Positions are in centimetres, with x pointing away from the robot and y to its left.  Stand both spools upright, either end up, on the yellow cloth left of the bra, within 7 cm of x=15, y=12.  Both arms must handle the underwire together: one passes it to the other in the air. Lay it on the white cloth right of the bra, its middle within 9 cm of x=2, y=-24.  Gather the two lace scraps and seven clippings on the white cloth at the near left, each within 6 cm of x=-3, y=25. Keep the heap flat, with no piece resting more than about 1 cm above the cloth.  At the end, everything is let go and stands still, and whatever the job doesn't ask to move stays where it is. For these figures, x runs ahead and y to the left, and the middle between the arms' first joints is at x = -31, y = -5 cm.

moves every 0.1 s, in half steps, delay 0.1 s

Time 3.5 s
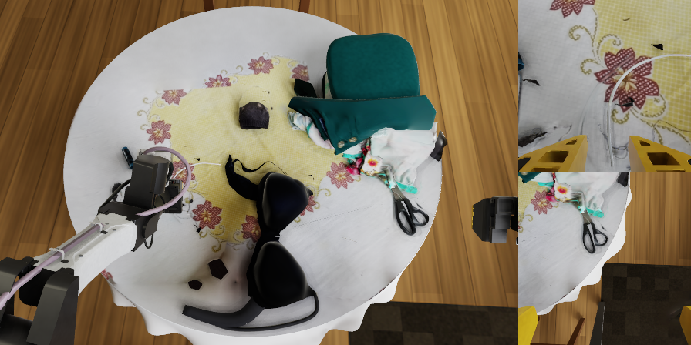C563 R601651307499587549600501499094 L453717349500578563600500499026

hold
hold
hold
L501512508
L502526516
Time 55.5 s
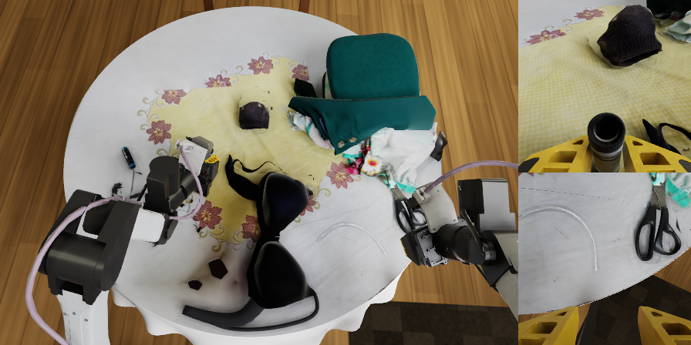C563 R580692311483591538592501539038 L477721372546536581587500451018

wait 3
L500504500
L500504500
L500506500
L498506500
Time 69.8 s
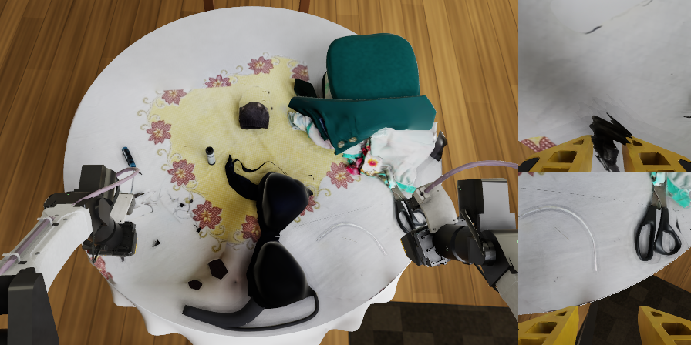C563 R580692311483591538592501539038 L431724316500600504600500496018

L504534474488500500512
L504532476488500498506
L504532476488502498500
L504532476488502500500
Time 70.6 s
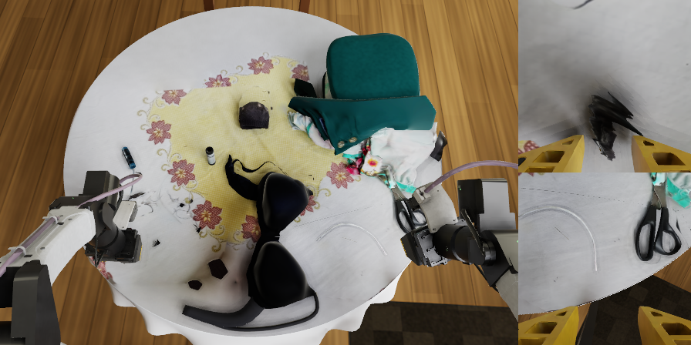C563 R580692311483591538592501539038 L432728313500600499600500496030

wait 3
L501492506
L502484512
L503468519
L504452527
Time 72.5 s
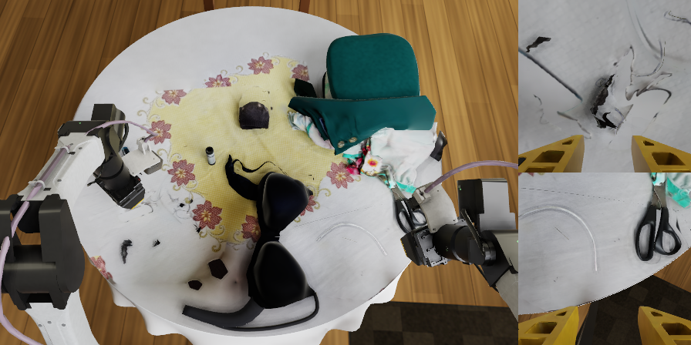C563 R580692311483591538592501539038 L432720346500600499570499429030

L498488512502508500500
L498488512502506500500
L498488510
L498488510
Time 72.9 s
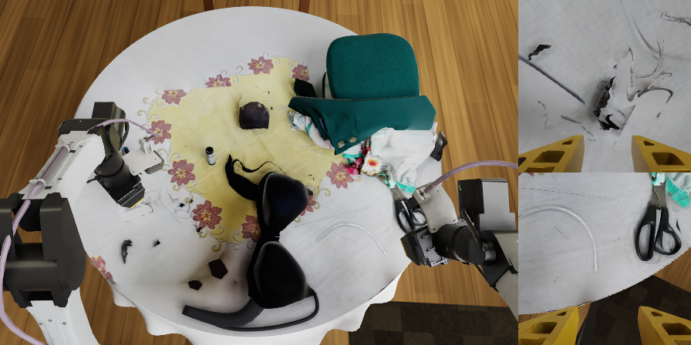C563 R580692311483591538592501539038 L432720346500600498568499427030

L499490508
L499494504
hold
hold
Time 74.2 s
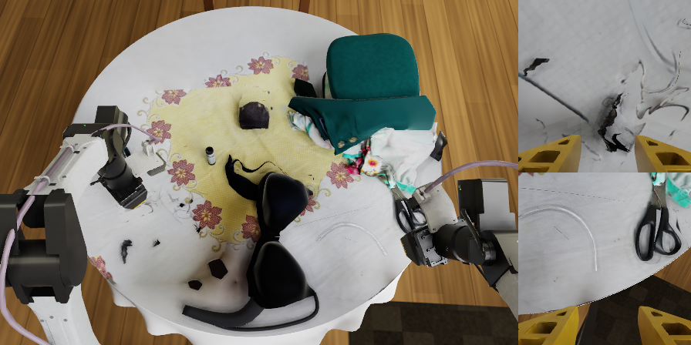C563 R580692311483591538592501539038 L432726347500600500567500426034

L502526484
L502522486
L502520486
L502520486
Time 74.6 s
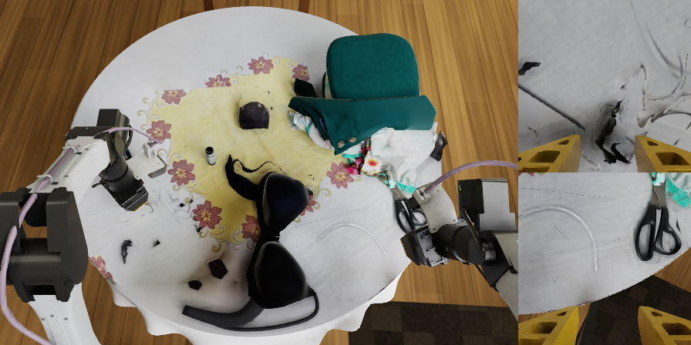C563 R580692311483591538592501539038 L432727347500600500567500426034

L500520486
L500520486
L500518486496498499495
L500518484496498499495
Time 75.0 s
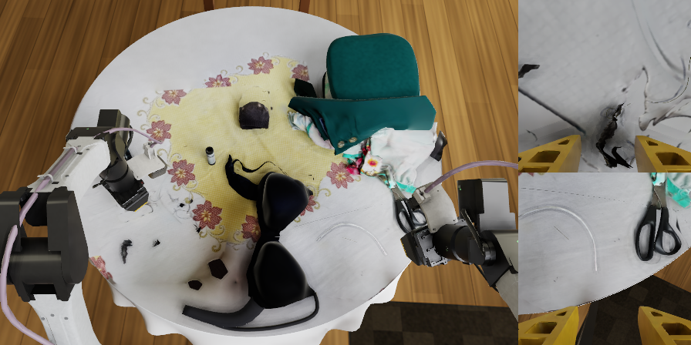C563 R580692311483591538592501539038 L432728347500600500567500426031

L502516486496498499495
L502516486496498499495
L502510490498500500495
L502510490498500500495
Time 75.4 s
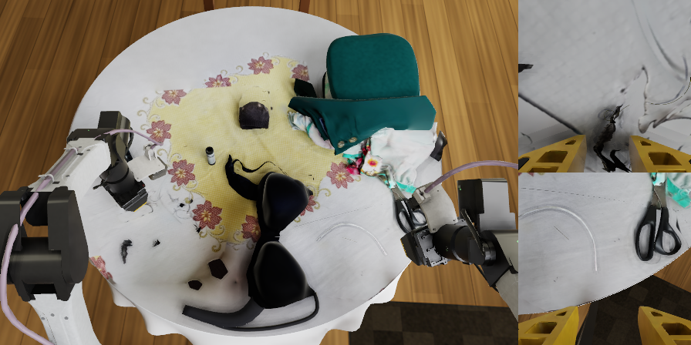C563 R580692311483591538592501539038 L432729347500600500567500426025

L502510488498500500495
L502510490498500500495
L500510490496498499495
L500510490496498499495
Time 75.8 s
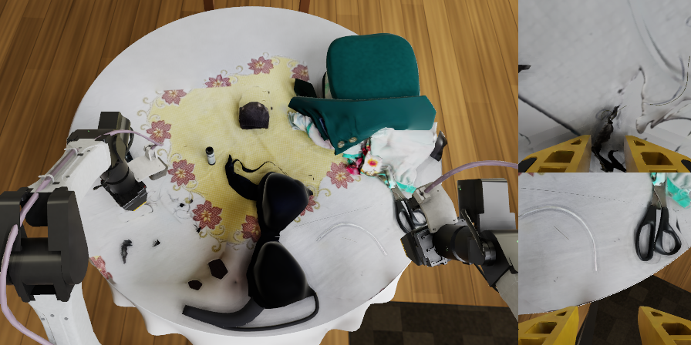C563 R580692311483591538592501539038 L432729346500600500567500426018

L500510490496498499495
L499508492496500499495
L499510492496500499495
L499510492498498500495
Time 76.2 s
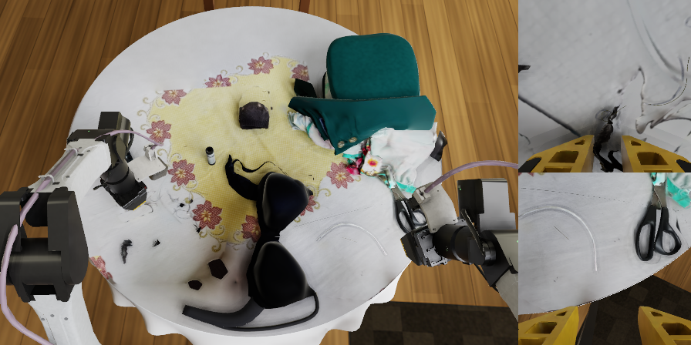C563 R580692311483591538592501539038 L432729346500600500567500426016

L500510490496498499508
L499502492
L501496496
L501488496
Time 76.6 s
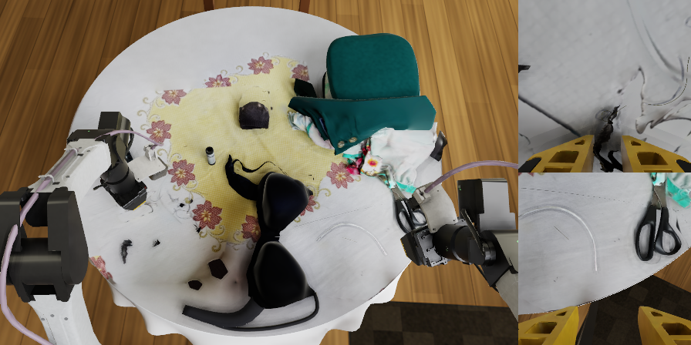C563 R580692311483591538592501539038 L432729346500600500567500426016

L500482500
L499470504
L500458512
L499452518508500501500
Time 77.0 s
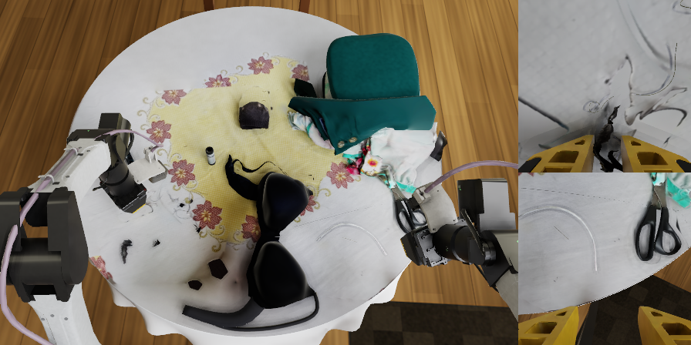C563 R580692311483591538592501539038 L432727344500600495567496426016

L499450520510500502500
L499456518508500501500
L499460520510498500500
L499462522512498500500
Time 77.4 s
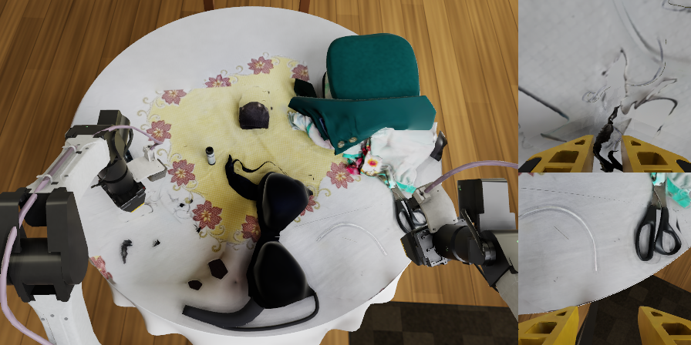C563 R580692311483591537592501539038 L432726344500600495567496426016

L499466518510500500500
L499466518510500500500
L499466518510500500500
L500468516510498502500
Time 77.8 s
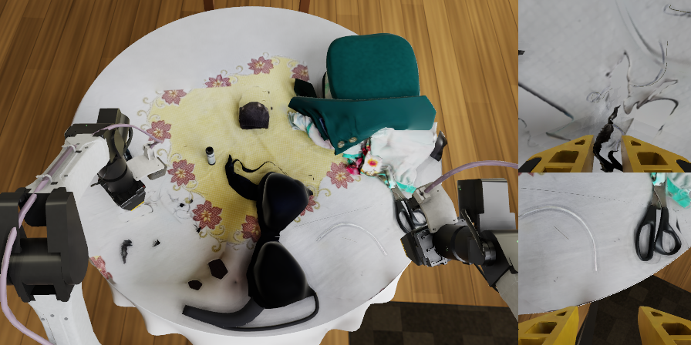C563 R580692311483591537592501539038 L432725345500600496567497426016

L500474510508498501500
L499478508506500501500
L499488504
hold
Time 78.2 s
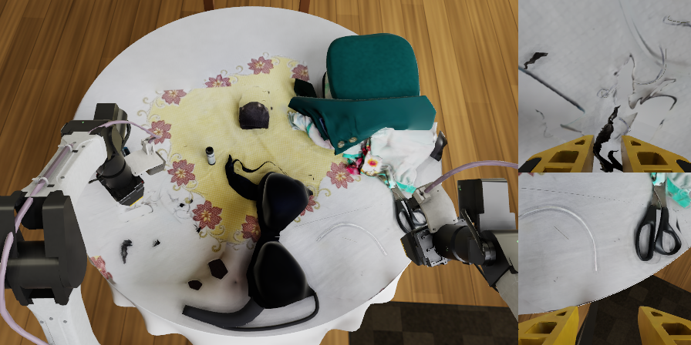C563 R580692311483591537592501539038 L432721347500600499567499426016

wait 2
L502502484
L505502470
L513504427
L520510396
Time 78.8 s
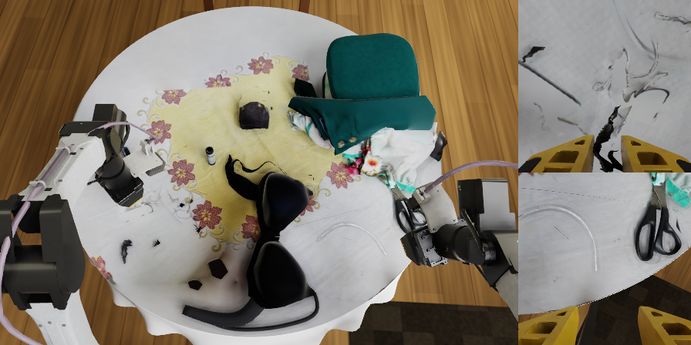C563 R580692311483591537592501539038 L433720342500600500567500426016

L527512366
L528512359
L525514366
L522516382
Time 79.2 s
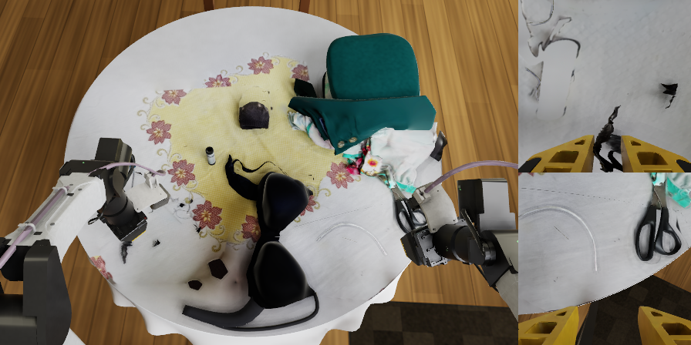C563 R580692311483591537592501539038 L438719318500600500566500425016

L516530411496496501500
L510542433496496501500
L502548458494496501500
L498546471492496501500
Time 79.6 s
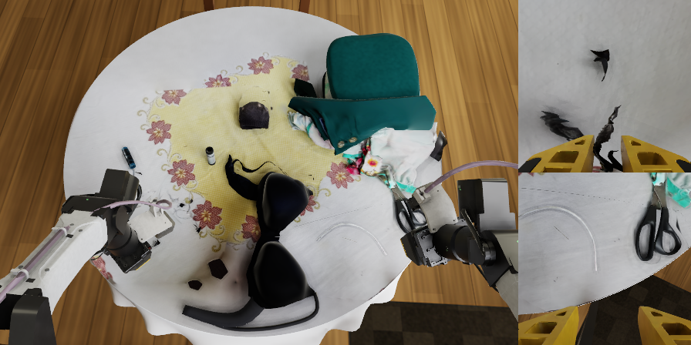C563 R580692311483591537592501539038 L440723310500600502567501425016

L496538483494498501500
L499538482492498501500
L497538477490498500500
L497536477490498502500
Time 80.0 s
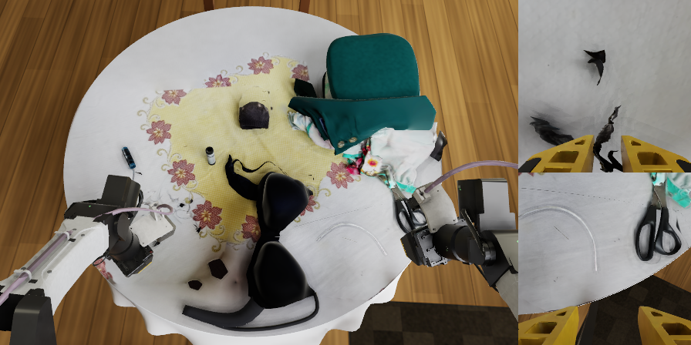C563 R580692311483591537592501539038 L440724311501600504567502426016

L497534477490500502514
L497532477488500502512
L497530477488500502506
L497530477488500502500
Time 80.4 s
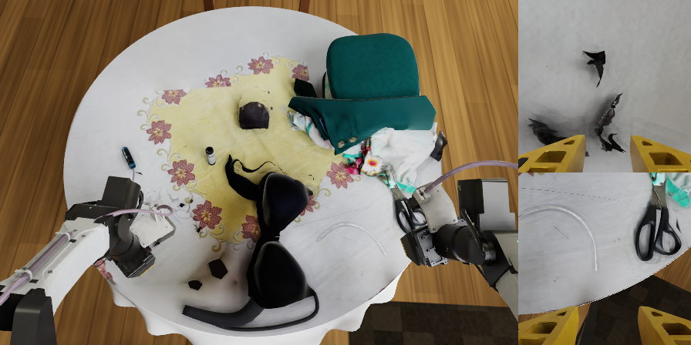C563 R580692311483591537592501539038 L441724310501600504567502426028

L497530479488500502500
L497524481492500501500
L498514490
L499506496
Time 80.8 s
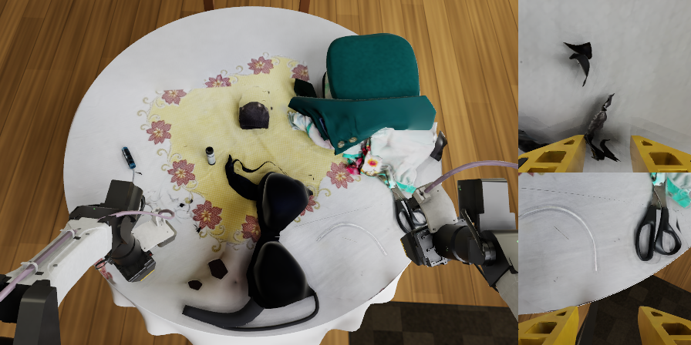C563 R580692311483591537592501539038 L440728308500600499567499426028

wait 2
L501494506
L502486510
L504472517
L506458525
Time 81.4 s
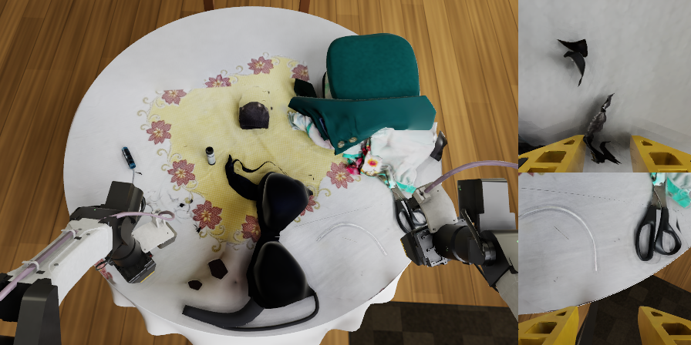C563 R580692311483591537592501539038 L440728307500600498567498426028

L521448548504502501500
L534446566506506499500
L559460600506510499500
L575474619504514499500
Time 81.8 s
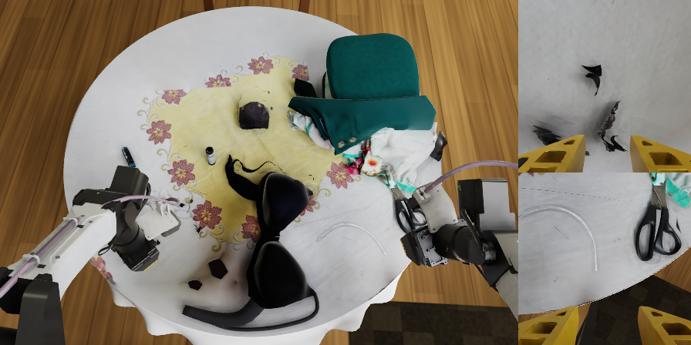C563 R580692311483591537592501539038 L447721319500600498563499423028

L586484626504516499495
L586484625504516499495
L576482609504512499500
L564484595504510499500
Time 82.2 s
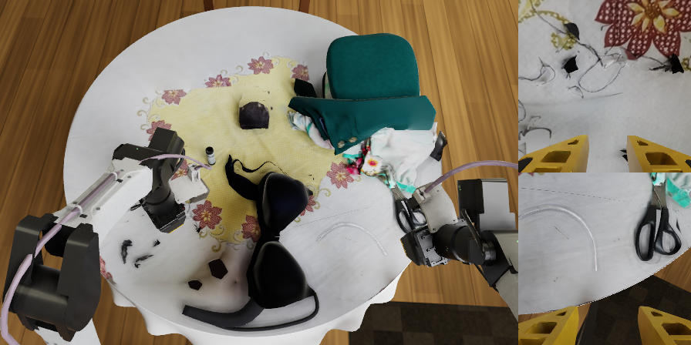C563 R580692311483591537592501539038 L459721336500600498557499418024

L545486566502506498500
L531486547504504499500
L516488527
L510488516
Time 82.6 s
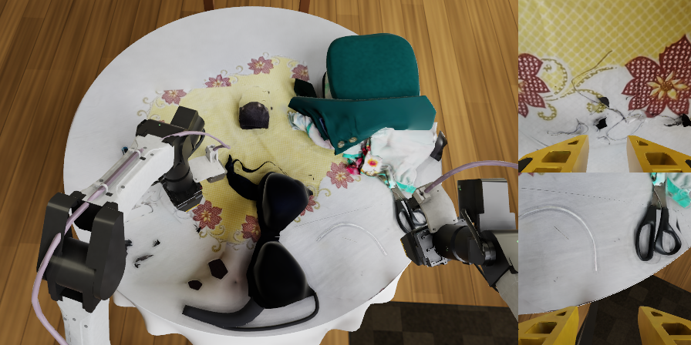C563 R580692311483591537592501539038 L465720344500600499554499416024

L506490511
L505490509
L505490509
L505490509
L505492509
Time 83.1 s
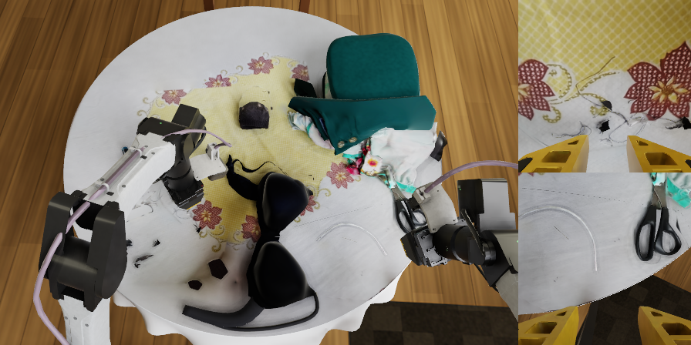C563 R580692311483591537592501539038 L465719345500600500554500416024

L503496505
hold
hold
hold
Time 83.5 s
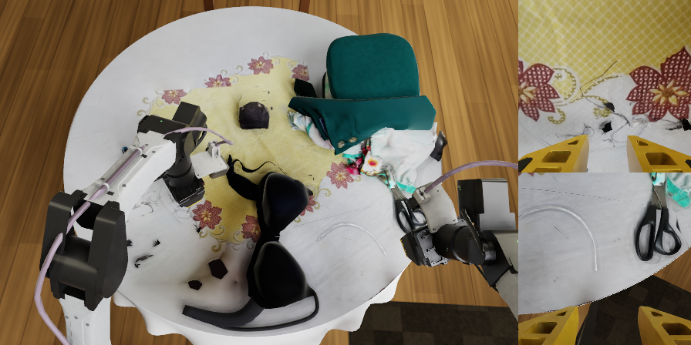C563 R580692311483591537592501539038 L465719345500600500554500416024

hold
L500510498
L499522496
L497536491
L496548489
L495552483493500503500
L495548483493500503500
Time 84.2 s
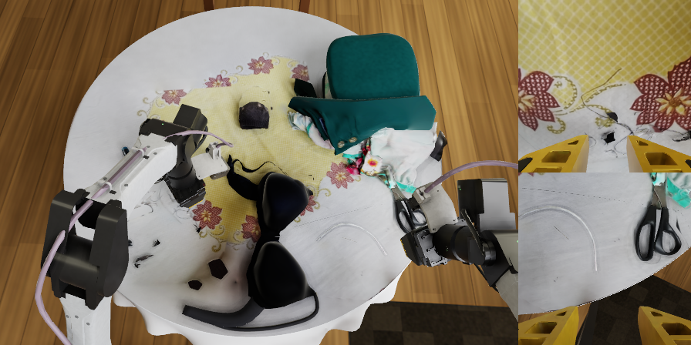C563 R580692311483591537592501539038 L465724346500600500554500416024

L494540485
L494532487
L494526487
L494524487
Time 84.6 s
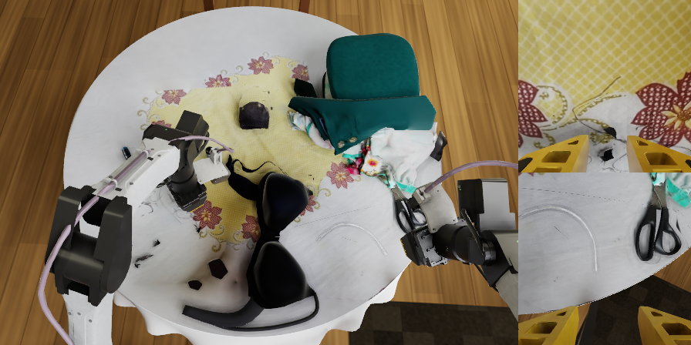C563 R580692311483591537592501539038 L465727346500600500554500416024

L494522489
L494520489
L494520487
L496518489
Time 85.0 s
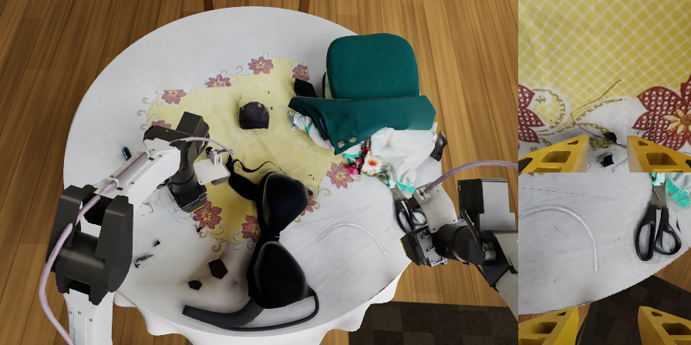C563 R580692311483591537592501539038 L465728346500600500554500416024

L494518487498500502495
L494516487498500502495
L494516487496500501495
L496512489496500501495
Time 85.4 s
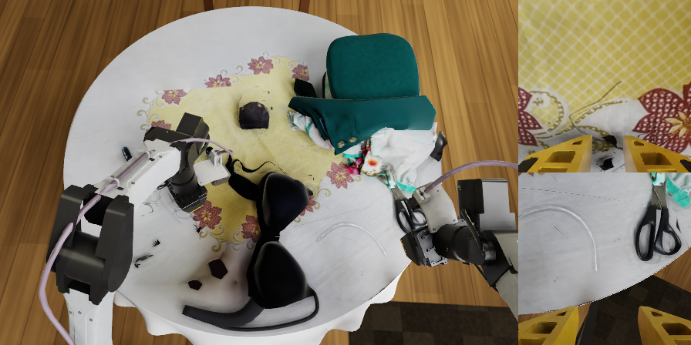C563 R580692311483591537592501539038 L465728345500600500554500416017

L496512489498500502495
L496512489498500502495
L495508491498500500495
L495508491498500500495
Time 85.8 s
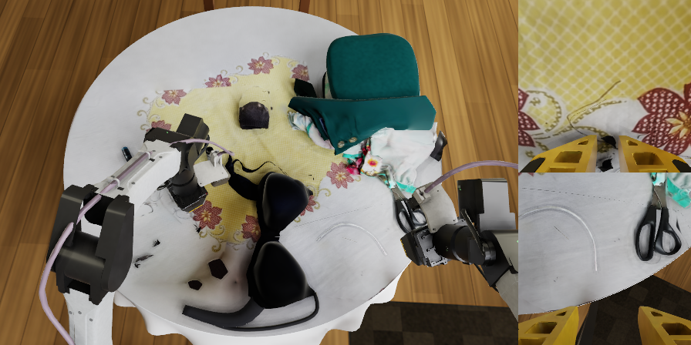C563 R580692311483591537592501539038 L465729345500600500554500416010

L495508493498500500495
L495508493
L495508493
L495508493
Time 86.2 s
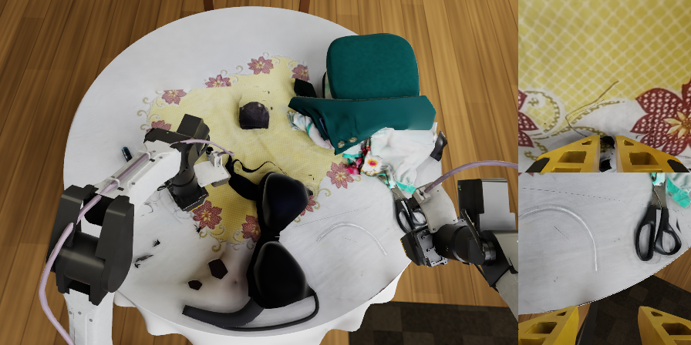C563 R580692311483591537592501539038 L465729345500600500554500416008

L497502495
L496496497
L498488498
L498480498
L500470502
L501458506
L502450512
L505446519509500497500
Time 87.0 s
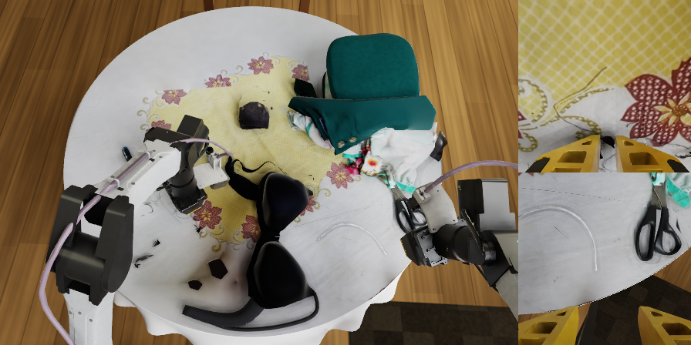C563 R580692311483591537592501539038 L465727343498600495554497416008

L505452519509500497500
L505458521511500496500
L505462519511500496500
L504464517509500497500
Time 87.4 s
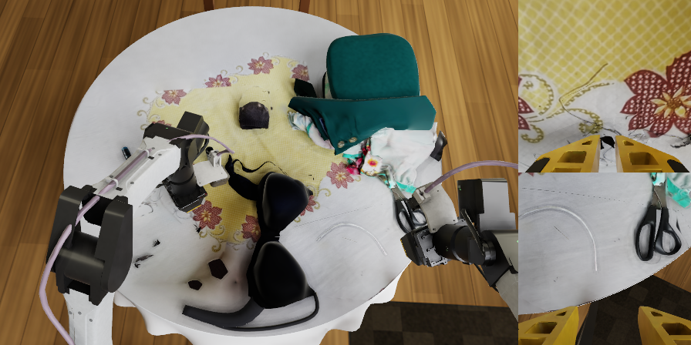C563 R580692311483591537592501539038 L465726343498600495554497416008

L504464517509500497500
L504464517509500497500
L504470515509500497500
L501476508507500497500
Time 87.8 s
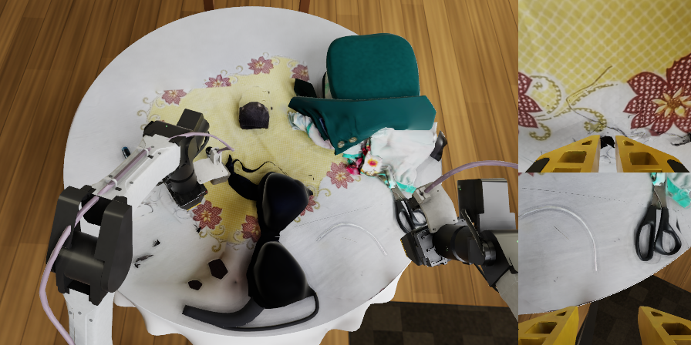C563 R580692311483591537592501539038 L465724344499600497554498416008

L501480506507500497500
L499484506
L500492502
hold
